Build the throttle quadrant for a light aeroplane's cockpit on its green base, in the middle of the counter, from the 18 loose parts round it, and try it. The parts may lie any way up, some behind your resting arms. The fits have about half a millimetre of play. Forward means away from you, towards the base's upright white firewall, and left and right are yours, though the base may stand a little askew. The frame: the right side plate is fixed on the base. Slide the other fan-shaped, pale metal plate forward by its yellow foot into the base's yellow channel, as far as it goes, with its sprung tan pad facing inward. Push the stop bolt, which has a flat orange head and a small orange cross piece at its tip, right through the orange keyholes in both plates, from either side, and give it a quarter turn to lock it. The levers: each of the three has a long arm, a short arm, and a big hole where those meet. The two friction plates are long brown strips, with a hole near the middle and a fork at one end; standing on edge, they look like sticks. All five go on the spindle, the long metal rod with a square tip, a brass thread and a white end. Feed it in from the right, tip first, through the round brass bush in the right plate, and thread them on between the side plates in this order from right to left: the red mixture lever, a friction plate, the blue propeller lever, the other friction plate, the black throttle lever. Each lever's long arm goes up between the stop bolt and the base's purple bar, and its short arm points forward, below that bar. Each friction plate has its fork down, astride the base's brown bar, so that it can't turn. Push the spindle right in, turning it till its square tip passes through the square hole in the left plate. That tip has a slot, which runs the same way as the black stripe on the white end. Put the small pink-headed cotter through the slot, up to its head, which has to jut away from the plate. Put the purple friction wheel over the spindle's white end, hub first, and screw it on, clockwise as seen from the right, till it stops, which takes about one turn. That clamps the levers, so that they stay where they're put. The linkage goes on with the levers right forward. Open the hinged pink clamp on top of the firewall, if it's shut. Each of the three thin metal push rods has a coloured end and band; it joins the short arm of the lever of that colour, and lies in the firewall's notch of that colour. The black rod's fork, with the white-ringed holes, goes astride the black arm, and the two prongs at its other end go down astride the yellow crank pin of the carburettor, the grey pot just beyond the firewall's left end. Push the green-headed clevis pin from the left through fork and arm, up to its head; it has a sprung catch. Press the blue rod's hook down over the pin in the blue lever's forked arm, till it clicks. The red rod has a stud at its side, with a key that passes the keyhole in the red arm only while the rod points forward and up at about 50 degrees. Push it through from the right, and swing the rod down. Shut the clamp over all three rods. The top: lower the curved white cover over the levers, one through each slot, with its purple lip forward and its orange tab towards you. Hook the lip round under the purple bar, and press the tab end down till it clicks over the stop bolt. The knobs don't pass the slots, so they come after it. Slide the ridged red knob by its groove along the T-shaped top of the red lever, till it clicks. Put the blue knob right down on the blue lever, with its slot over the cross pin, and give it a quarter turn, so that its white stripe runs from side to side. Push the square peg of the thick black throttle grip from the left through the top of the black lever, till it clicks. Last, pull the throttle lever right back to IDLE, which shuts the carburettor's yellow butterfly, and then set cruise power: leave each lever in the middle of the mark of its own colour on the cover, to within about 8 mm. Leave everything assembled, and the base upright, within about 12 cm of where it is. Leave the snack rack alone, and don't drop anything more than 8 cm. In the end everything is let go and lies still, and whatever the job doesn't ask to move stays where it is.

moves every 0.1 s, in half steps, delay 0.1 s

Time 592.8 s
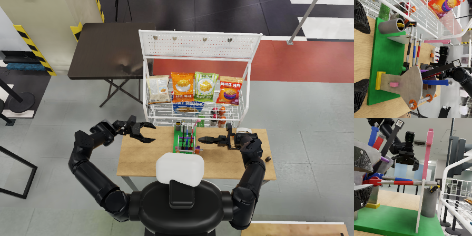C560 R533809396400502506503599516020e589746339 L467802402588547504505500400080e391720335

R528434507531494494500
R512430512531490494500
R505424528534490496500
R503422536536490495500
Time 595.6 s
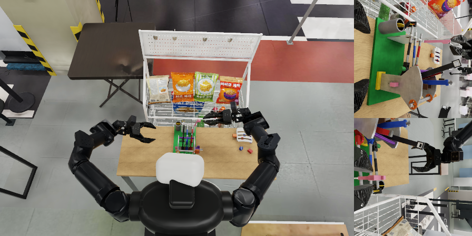C560 R538787419406533505505501600020e600732340 L467802402588547504505500400080e391720335

R502504500
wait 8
R490506500500500502500
R480510500
R476510500501498504500
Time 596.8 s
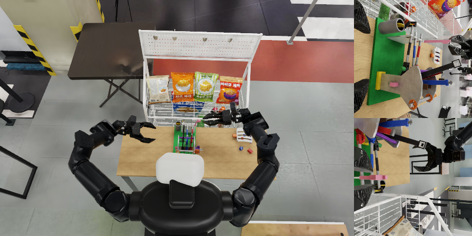C560 R537788419406533505506500600020e600732340 L467802402588547504505500400080e391720335

R482506501
R486506501
R488502502500500502500
R488502500
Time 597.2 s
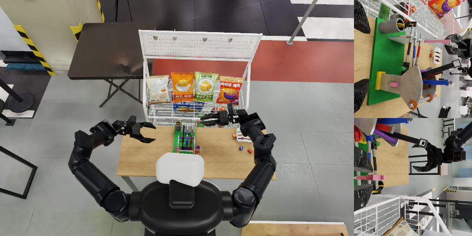C560 R534790419405531505505500600020e597734341 L467802402588547504505500400080e391720335

R488502500
R488500502
R490500500
R496500499
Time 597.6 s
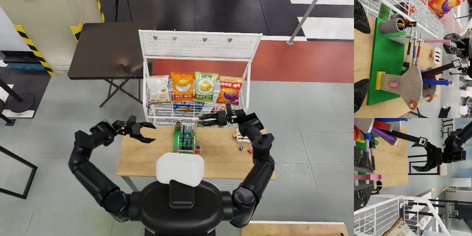C560 R532791419405531505505500600020e596735342 L467802402588547504505500400080e391720335

R500500498500500502480
R500498498500500502480
R498498500500500502486
R498496502500500500491
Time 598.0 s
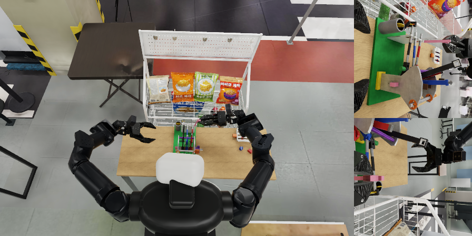C560 R531791419405530504505500600010e596736342 L467802402588547504505500400080e391720335

R500496502500500500491
R498496500500500500491
R500496500
R500496500
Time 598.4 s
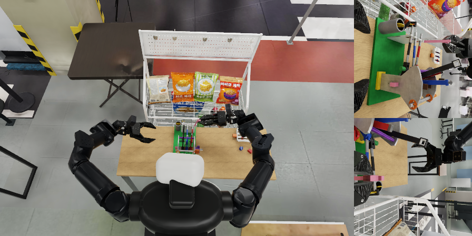C560 R531791419405530504505500600010e596735342 L467802402588547504505500400080e391720335

R500496502
R500496502
R500496500
R500496500
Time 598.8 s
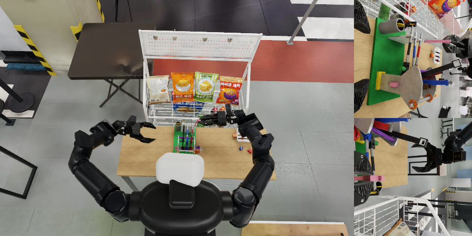C560 R531791419405531504505500600010e596735342 L467802402588547504505500400080e391720335

R500496502
R500496502
R500496500
R500496500
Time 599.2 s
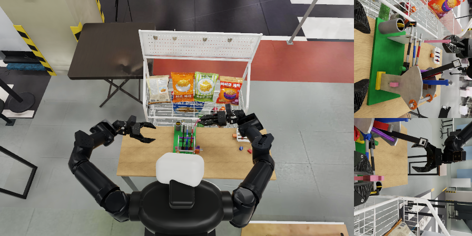C560 R531791419405530504505500600010e596735342 L467802402588547504505500400080e391720335

R500496500
R500496502
R500496502
R500498500
R500498500
R500496502
R500496500
R500498500
R500496500
R500496500
R500496502
R486494503499500486491
R474492503498500470491
R464492503497500464491
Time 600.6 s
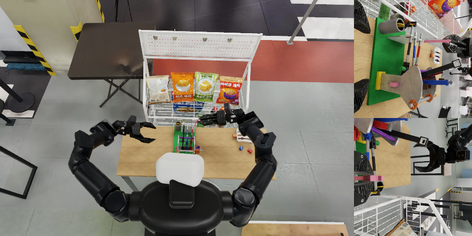C560 R530791419407538504505500600010e598731342 L467802402588547504505500400080e391720335

R458494502500500465491
R458498502500498465491
R462500501500498465491
R460504501499500464491
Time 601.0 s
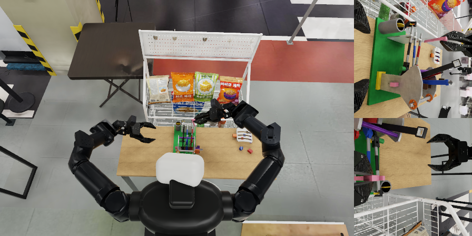C560 R523791420421561503505500600010e600716344 L467802402588547504505500400080e391720335

R460508501499500464491
R462512501500498465491
R464514501500498465491
R465518500500498465491
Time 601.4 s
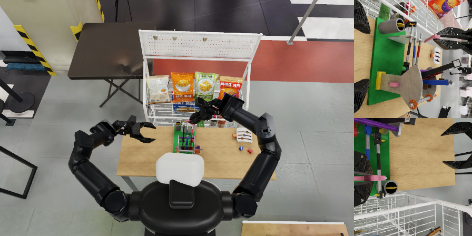C560 R516795420443582502505501600010e591706351 L467802402588547504505500400080e391720335

R465520500500498465491
R476508500501498482491
R480508500501498486491
R480512500499500482491
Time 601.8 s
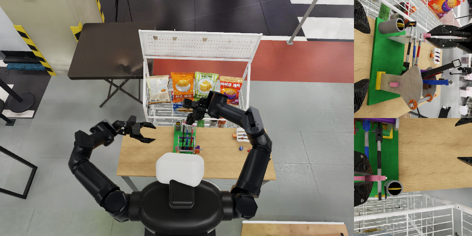C560 R513799420459591502505500600010e581702355 L467802402588547504505500400080e391720335

R478514500498498480491
R482506501500498490491
R484504501501498492491
R484506501500500490491
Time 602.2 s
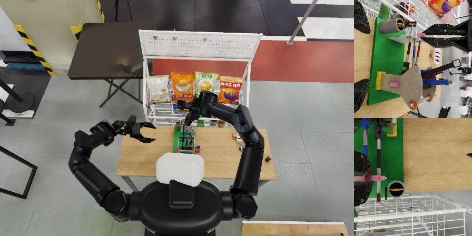C560 R511802420471596501505500600010e572702357 L467802402588547504505500400080e391720335

R484508501500500490491
R484508501500498490491
R484508501500498488491
R484504501501498494491
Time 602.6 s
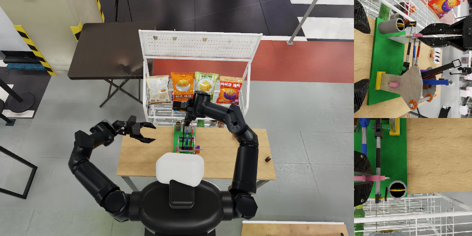C560 R511805420480598501505500600010e565702358 L467802402588547504505500400080e391720335

R484500501
R484496501e502510500
R484496501
R484496499
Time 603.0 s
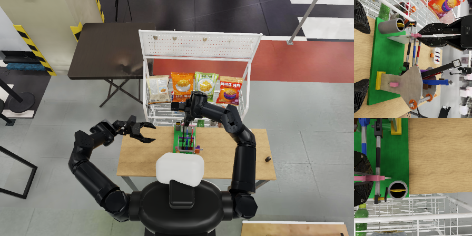C560 R511806420483599501505500600010e563703359 L467802402588547504505500400080e391720335

R484496501
R484496501
R484496501
R484496501
R484496501501498504514
R484496501501498504510
R488496500500500502508
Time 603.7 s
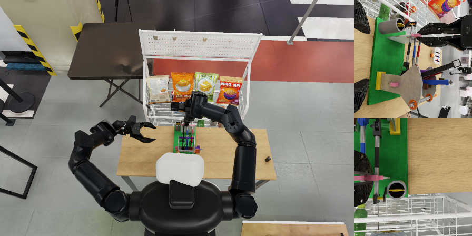C560 R510805420482598501504500600014e563703359 L467802402588547504505500400080e391720335

hold
hold
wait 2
R504474499
R508450499
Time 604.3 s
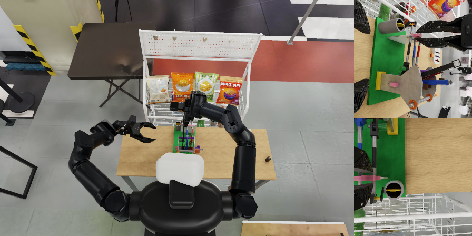C560 R509805420482598501505500600019e563702359 L467802402588547504505500400080e391720335

R524450500500500498500
R536466497499500496500
R558492495501500492500
R568510494500500490500
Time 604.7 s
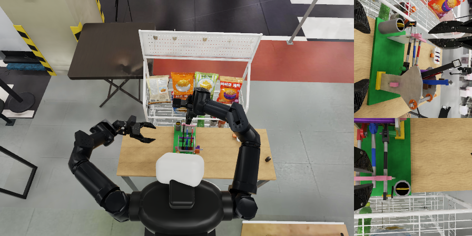C560 R516796420484599501505499600019e568697357 L467802402588547504505500400080e391720335

R560518493499500492500e532508496
R558518493499500492506e531510494
R561522489497502492506
R565526490498502490500
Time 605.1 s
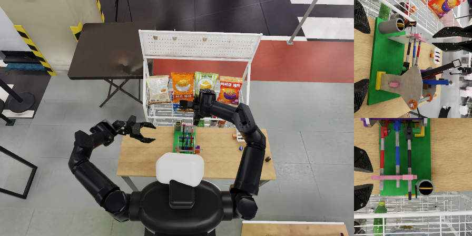C560 R529800419490600501506500600023e574697356 L467802402588547504505500400080e391720335

R570526491498500490500
R569526489498500490500
R570524491498502490500
R566524492498500490505
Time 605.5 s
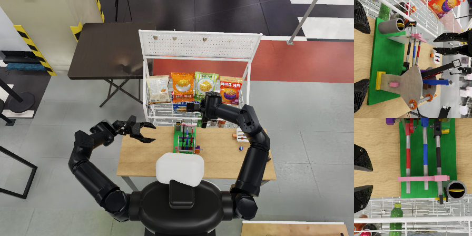C560 R541805418496600500506500600024e579698355 L467802402588547504505500400080e391720335

R568524494498500490505
R568524492498502490500
R569526489498502490500
R569526489498500490500
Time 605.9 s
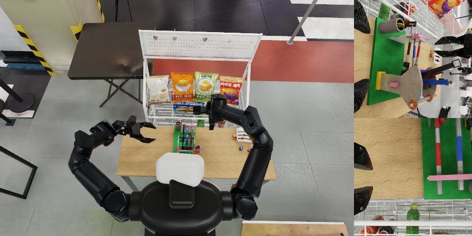C560 R557810417504600500507500600029e583699354 L467802402588547504505500400080e391720335

R567526490499500492500
R568526492499502492505
R570526491498502490505
R570526491498502490500
